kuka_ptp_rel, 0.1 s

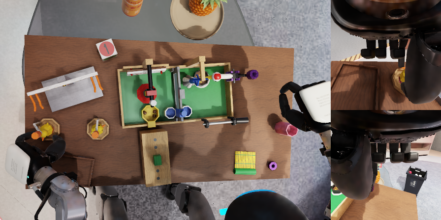R joints -25 -69 -35 12 -37 -38 14, 335 -261 306, 39 12 -91, -88 -24 -41, 0, tips -29 -89 198, -27 -104 208, -11 -72 124, 12 -75 124, 33 -86 130. L joints -23 31 15 -10 -10 61 19, 202 372 185, 42 -10 -90, 19 98 -3, 41, tips 3 74 201, 4 133 209, 10 76 122, 32 81 120, 54 87 122. Camera 314 189 1016, -4 -18 -98, 3 -98 18

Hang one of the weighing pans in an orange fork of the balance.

L: PTP_REL {A1 3.14, A2 -0.26, A3 1.36, A4 -2.06, A5 -0.35, A6 -1.26, A7 -0.65}
L: GRIP(48.8)
